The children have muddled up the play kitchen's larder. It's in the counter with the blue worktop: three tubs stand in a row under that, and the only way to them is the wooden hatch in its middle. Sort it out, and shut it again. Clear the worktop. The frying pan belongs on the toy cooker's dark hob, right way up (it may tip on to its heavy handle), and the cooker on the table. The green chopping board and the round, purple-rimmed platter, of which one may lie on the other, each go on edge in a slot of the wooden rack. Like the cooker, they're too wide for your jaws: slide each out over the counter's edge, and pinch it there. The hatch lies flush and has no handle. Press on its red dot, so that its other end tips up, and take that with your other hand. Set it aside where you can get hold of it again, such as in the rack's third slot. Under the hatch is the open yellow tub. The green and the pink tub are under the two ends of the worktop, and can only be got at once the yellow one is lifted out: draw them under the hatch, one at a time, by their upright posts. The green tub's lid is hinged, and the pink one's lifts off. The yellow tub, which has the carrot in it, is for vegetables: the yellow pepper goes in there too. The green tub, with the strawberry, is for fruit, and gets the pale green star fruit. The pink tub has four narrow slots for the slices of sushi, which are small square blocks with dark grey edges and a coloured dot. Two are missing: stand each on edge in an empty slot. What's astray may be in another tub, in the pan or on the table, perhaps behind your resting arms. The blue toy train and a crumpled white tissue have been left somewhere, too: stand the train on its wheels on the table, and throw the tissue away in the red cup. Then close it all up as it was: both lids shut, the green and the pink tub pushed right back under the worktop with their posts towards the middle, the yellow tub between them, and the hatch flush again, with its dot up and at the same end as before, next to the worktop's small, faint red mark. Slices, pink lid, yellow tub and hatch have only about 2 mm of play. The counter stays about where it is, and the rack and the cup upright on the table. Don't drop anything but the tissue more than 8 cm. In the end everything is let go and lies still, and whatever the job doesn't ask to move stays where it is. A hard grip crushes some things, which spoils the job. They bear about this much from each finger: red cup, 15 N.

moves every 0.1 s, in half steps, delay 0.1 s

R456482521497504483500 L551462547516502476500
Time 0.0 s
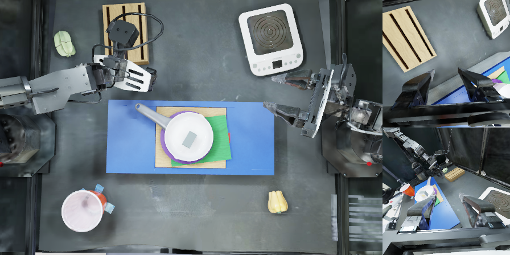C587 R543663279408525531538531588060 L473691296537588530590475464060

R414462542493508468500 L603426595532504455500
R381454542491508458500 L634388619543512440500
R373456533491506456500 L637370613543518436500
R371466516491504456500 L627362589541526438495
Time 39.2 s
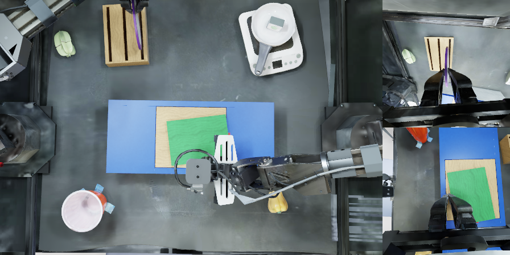C587 R506690236443582500501500600000 L468679331484599498598516510004

hold
L502492500
L502488502502502500497
L502486500
L503482505
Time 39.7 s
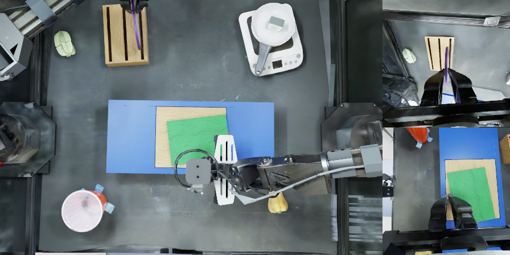C587 R506690236443582500501500600000 L468679331483598497598518510004

L506482503
L505484505505502497497
L506490503
L505490505505502497497
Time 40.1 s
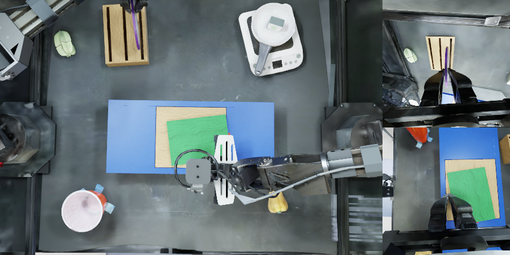C587 R506690236443582500501500600000 L468679331482598497598518510004

L506494503
L506496503
L506498503
L504500501
L502500500
L500502500
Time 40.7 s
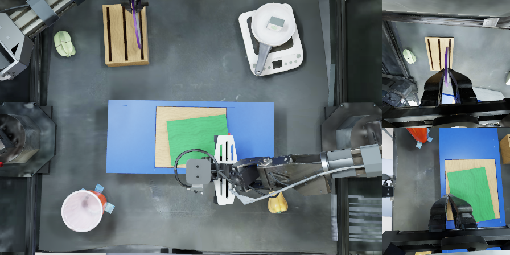C587 R506690236443582500501500600000 L468679331483598497598517510004

L502504500
L500506498
L500506498
L500510498
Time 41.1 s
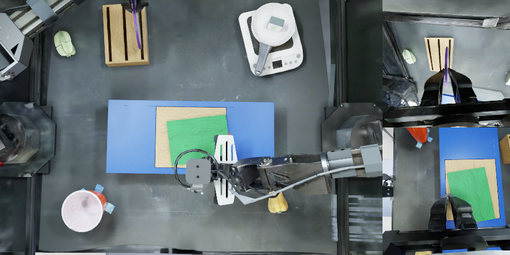C587 R506690236443582500501500600000 L468679331483599498598517510004

L500500500
L500500500500500500497
L500498500
hold
L498494500
L494490499
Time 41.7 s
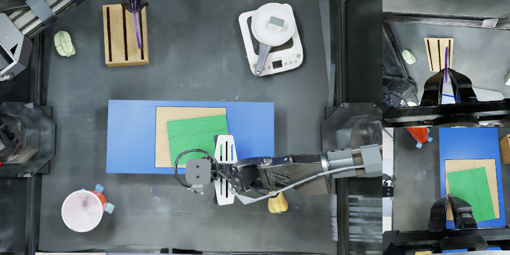C587 R506690236443582500501500600000 L468679331483599498598517510004

L496488501
L500490502
L502494502
L501496504
